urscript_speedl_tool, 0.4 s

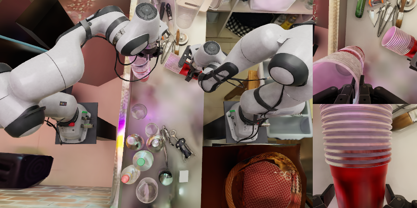R 185 1235 445, -13 99 5, 46 1 89, 89. L -45 971 420, -2 100 -1, 100 2 2, 9. Camera 1264, -1 98 20, 100 1 0

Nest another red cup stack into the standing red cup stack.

speedl(in_tool([0.001, -0.001, 0.004, 0.01, -0.01, 0.00]), a=5) # right
rq_move(112) # right
speedl(in_tool([0.001, -0.001, -0.003, 0.00, 0.00, 0.00]), a=5) # left
rq_move(158) # left
